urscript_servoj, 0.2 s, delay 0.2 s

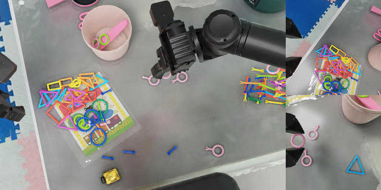R joints -62 -41 79 -95 -145 36 -71, 413 -107 97, 3 9 -100, 6 -99 -9, 32. L joints -102 72 -100 -122 70 77 -15, 404 304 194, 17 -5 -98, -81 -58 -11, 41. Camera 154 27 1110, 20 -5 -98, -25 -97 0
servoj([-1.0897, -0.7195, 1.3709, -1.6613, -2.5358, 0.6357, -1.2334]) # right
rq_move(180) # right
servoj([-1.7871, 1.2561, -1.7454, -2.1300, 1.2145, 1.3443, -0.2652]) # left
rq_move(157) # left

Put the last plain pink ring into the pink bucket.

servoj([-1.2832, -0.5300, 1.3720, -1.3658, -2.3217, 1.1168, -0.9140]) # right
rq_move(255) # right
rq_move(156) # left
